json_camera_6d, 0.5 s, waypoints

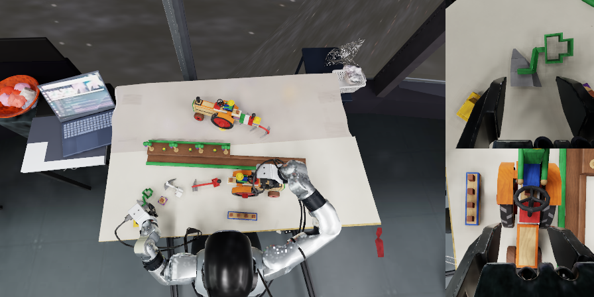R 149 121 867, -50 30 81, 4 -93 37, 48. L -332 254 954, -44 -32 84, 79 -58 19, 48. Camera 1031, -2 -37 -93
{"right": {"position": [0.149, 0.121, 0.867], "rotation": [-0.865, -0.216, -0.452, 0.039, -0.928, 0.369], "gripper": 0.048}, "left": {"position": [-0.332, 0.254, 0.954], "rotation": [-0.423, -0.751, -0.507, 0.792, -0.579, 0.195], "gripper": 0.048}}

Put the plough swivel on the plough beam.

{"right": {"position": [0.170, 0.162, 0.856], "rotation": [-0.770, -0.204, -0.605, -0.074, -0.913, 0.401], "gripper": 0.054}, "left": {"position": [-0.293, 0.242, 0.948], "rotation": [-0.185, -0.851, -0.491, 0.968, -0.245, 0.061], "gripper": 0.054}}
